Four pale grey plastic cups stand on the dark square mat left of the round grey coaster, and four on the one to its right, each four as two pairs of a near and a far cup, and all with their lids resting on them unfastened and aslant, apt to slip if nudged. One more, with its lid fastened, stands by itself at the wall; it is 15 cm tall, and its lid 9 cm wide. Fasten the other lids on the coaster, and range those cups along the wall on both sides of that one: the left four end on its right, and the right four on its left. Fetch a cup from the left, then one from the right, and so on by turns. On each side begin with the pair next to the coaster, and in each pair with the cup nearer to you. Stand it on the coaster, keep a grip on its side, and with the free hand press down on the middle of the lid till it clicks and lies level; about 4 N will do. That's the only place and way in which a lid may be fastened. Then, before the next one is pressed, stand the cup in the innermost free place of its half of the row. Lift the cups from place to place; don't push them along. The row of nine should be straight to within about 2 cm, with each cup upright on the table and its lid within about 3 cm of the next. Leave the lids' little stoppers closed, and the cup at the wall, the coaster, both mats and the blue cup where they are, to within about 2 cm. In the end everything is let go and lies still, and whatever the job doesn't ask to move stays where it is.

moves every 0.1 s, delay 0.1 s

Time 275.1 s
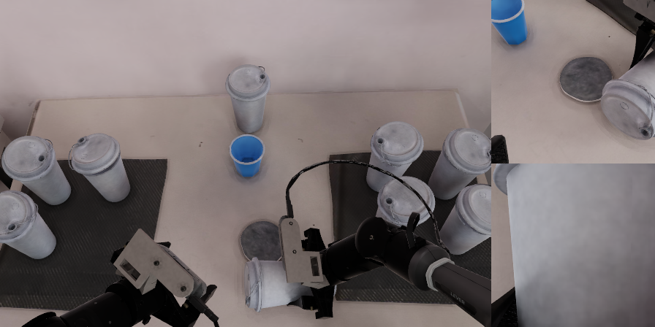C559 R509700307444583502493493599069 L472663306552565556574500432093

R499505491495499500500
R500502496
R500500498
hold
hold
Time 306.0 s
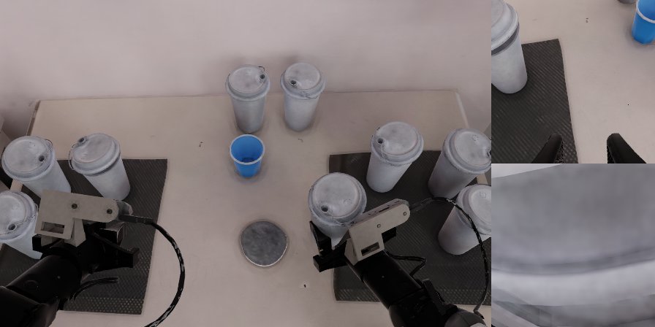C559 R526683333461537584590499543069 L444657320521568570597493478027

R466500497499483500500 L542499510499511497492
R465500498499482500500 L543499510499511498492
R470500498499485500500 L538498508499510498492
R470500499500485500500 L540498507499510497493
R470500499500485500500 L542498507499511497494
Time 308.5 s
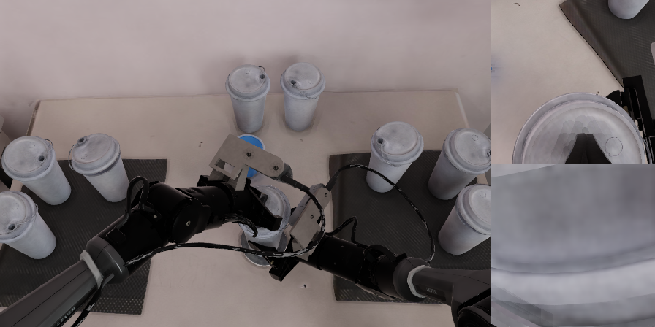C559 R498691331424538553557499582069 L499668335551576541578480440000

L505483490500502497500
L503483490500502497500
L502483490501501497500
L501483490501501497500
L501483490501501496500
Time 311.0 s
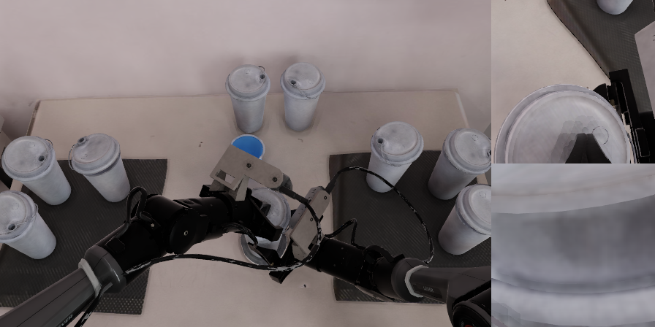C559 R498692331424537553557498582069 L500670332555574540576477438000

R500504500 L500519500
R500504500 L499522500
R500504500 L499518500
R500504500 L498518499498500503500
R500504500 L497518498497500503500
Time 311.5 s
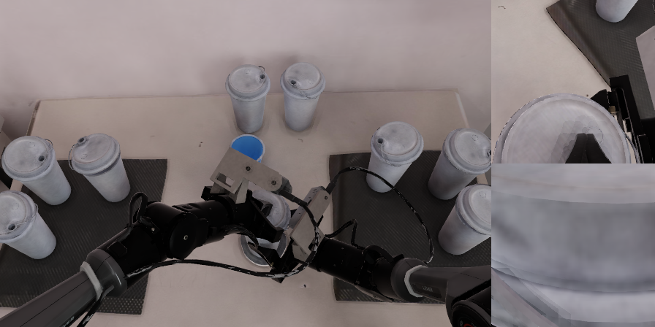C559 R498692331424537554558498582069 L501671333556571542575477438000

R500504500 L497518498497500503500
R500504499 L497518498496500504500
R500503499 L497518498496500504500
R500503499 L497517497496500503500
R500503499 L497516497497500503500
R500503499 L497506498497500503500
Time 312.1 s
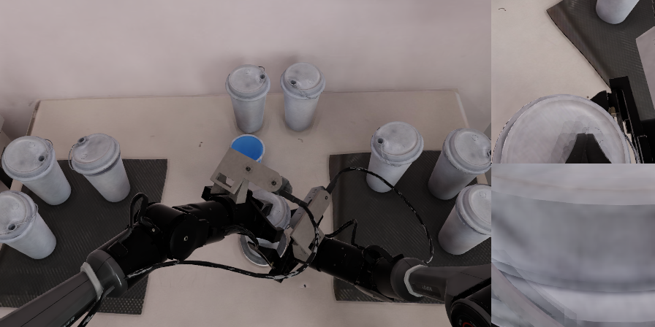C559 R498692332424536554558499582069 L501671333557571543575477438000

R500503499 L497499498497500503500
R500502499 L497494497496500503500
R500502500 L498490498497500503500
R501502500 L498489499
R501502500 L499486500
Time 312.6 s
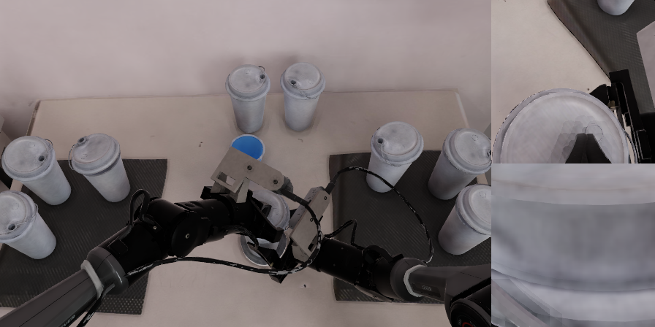C559 R498692331424536554557498582069 L500671332554574540576478439000

R501502500 L500483502
R501502500 L501480502
L502478504502500498500
L502475505503499497500
R501502500 L503475506504499497500
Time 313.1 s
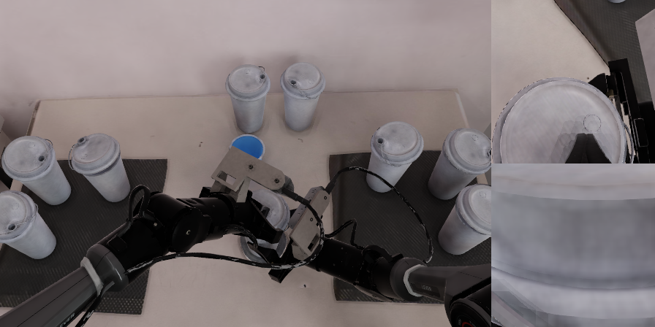C559 R498692332424536554557498582069 L500670331552577537576478439000

L502477505504499497500
L502479505504499496500
L502480505504499496500
L502480505504499496500
L503480505504499496500
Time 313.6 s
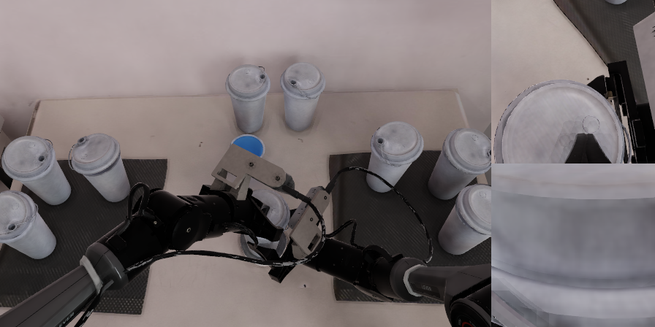C559 R498692332424536554557498582069 L500669331552577537576478439000

L502482504504500497500
L501486503503500497500
L501490502
L501495501
L500498501
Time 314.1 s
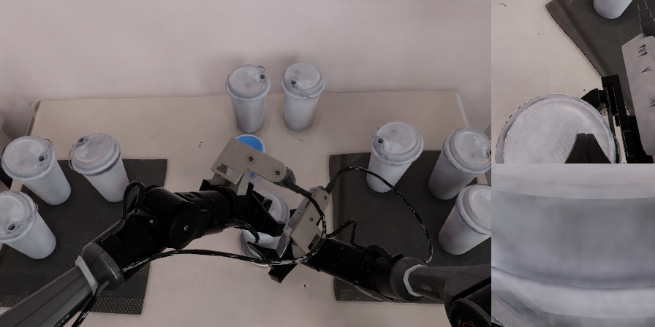C559 R498692332424536554557498582069 L501665332554575539576478439000

hold
hold
hold
hold
R501501500500500500524 L500500501500499500540
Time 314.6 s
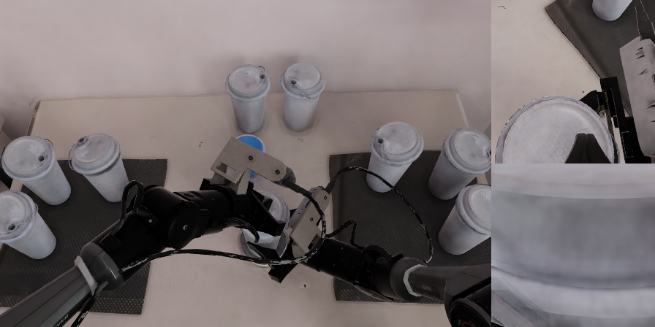C559 R498692332424536554557498582069 L501665332554574539575478438000

R501500500500500500524 L500500500500499500540
R499495500502499501514 L500500500500500500540
R496485502505498503500 L500500500500500500540
R502482499505499503500 L500501500500500501540
R509480495504499503500 L500501500500500501534
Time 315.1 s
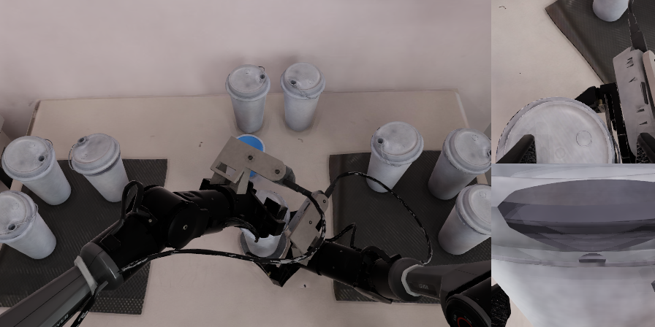C559 R499696330426542552558500582092 L501665332554574539576477439068

R520479487503500502500 L500500500500500500518
R527480480501501501500 L500500500500500500506
R523483482
R521485482498505498500
R521488480496509495500
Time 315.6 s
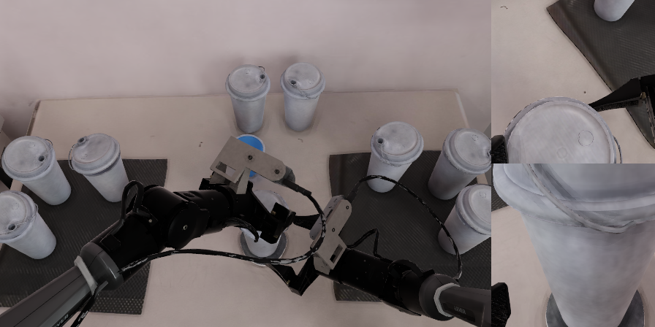C559 R506689325425539554558498582092 L501665332554574540576478439093

R523489477493515492500 L498500499502501500500
R521490474492518491500 L495500497504502501500
R520489476491519493500 L487504493508502500500
R520489477490518494500 L481508488512501500500
R520486479491512494500 L481515486513500500500
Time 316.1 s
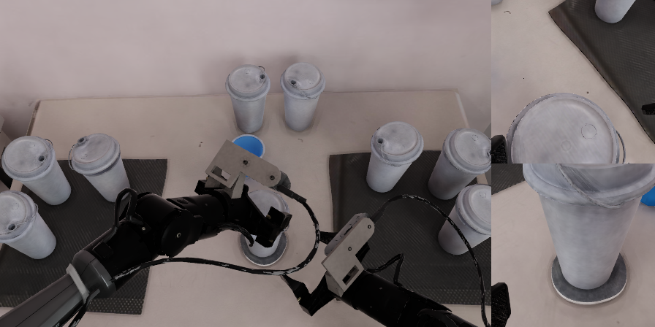C559 R514682315441549564572496569092 L498665331554572543575481437093

R518482479491507494500 L485518486513500499500
R514477482493502494500 L490520487511500500500
R510475484495498495500 L493520488510501500500
R507477485495496495500 L494518490509501500500
R504480486496496495500 L494516492508501500500
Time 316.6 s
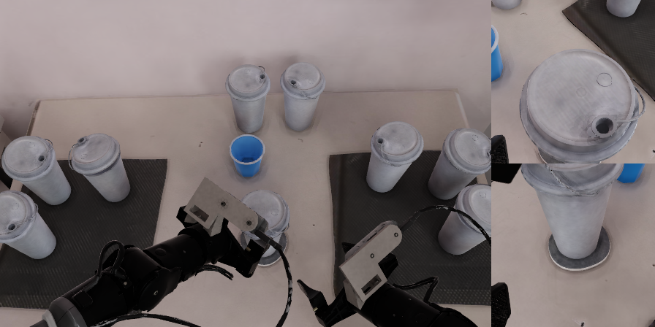C559 R521673308450558564578498562092 L492671325555564554575491435093

R502487491497497496500 L497511495506501500500
R502489493497497497500 L498510497506502500500
R501490495497497496500 L499509497505502501500
R500490495498497497500 L499510497505502501500
R500492496498498497500 L499509497504502501500
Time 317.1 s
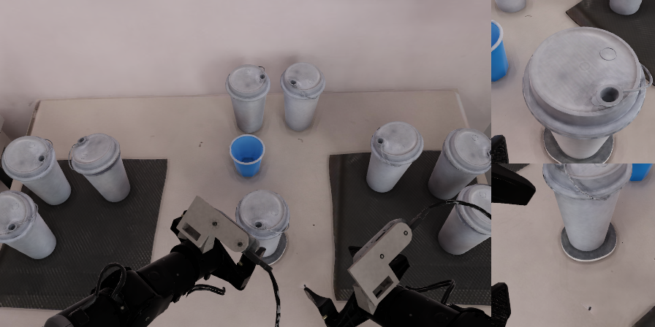C559 R523666304450562561576498565092 L489674323556560558574495433093

R500494497498498497500 L500507497504503502500
R500494497498499497500 L500507498504502502500
R500496498498499497500 L501506498503502502500
R500496499498499498500 L501506499
R500495499498498497500 L501505499
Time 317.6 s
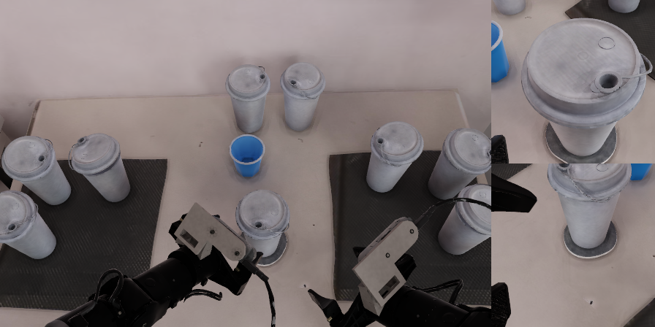C559 R523663302450563559575498566092 L488676322556558559573498432093

R499497499499498497500 L501504499
R498499500 L501504499
R498501501 L501504500
R498501502 L501504500
R498501502 L501504500
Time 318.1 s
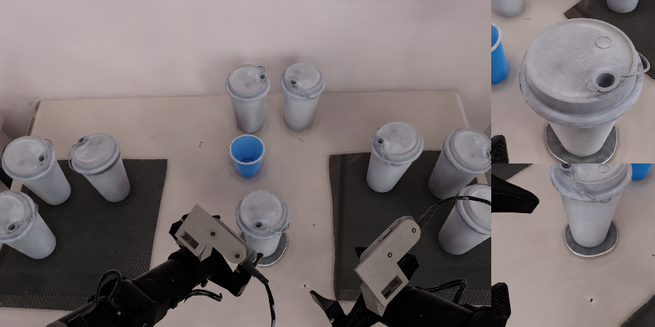C559 R524661301450564559575498566092 L489676322557558559572499431093

R498501502 L501504500
R498502502 L500504500
R499502501 L500503500
R499502501 L500502500
R499502500
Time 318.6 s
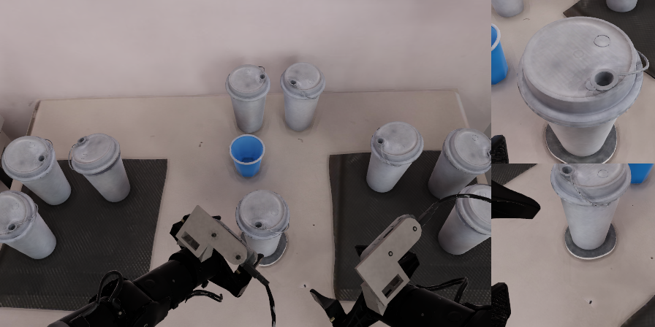C559 R524660302450563559575497567092 L489676322557558559572499431093

R499502500
hold
hold
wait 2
L503503504
L506506508
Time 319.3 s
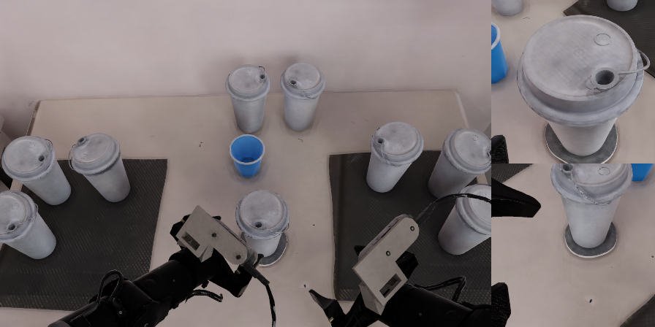C559 R523661302450564559574497567092 L489677322556558559572499431093

L513511515
L517510520
L515506518502500498500
L513503517502500498500
L511502515502500497500
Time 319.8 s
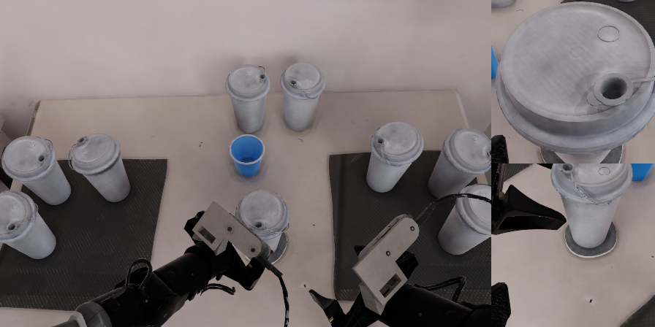C559 R523661302450564559574497567092 L493684327556560557572499431093

L510501514502500497500
L509499513502500498500
L507497512502499498500
L504494510502499498500
L503494509502499498500
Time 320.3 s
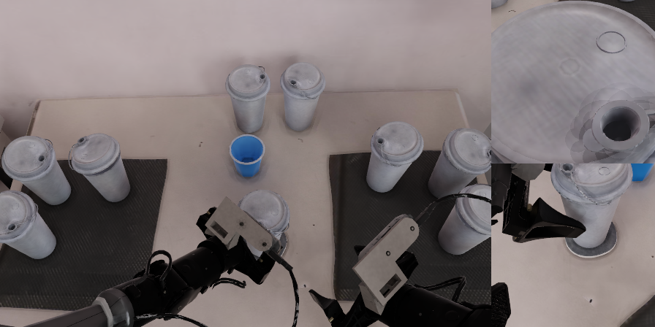C559 R523661302450564559574497567092 L497688330556560557571499430093

L504494510502499498500
L505494510502499498500
L504494510503499498500
L503492508503499498500
L501491507502499497500
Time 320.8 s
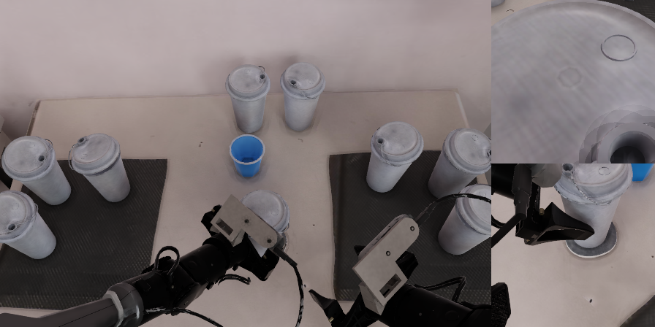C559 R523661302450564559574497567092 L499690332556560557572499430093

L501489505502499497500
L501489505502499497500
L500489505503499498500
L500489505502499498500
L500490504
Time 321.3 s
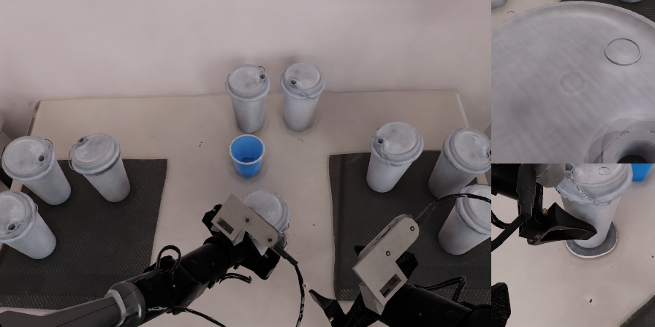C559 R523661302450564559574497567092 L499690332556560557572499430093

L500492503
L499494501
L499496500
L499498500
L500499499
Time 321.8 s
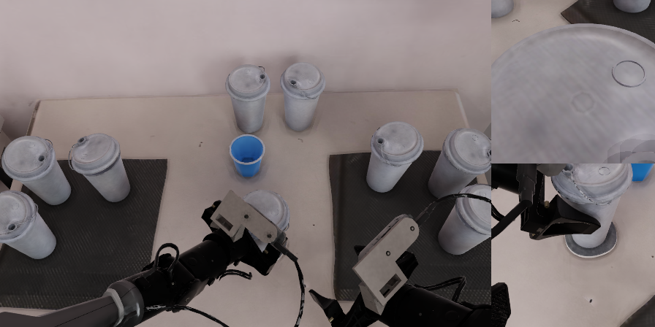C559 R523661302450564559574497567092 L499687334557558559572499431093

hold
hold
hold
hold
L500501500500501500495
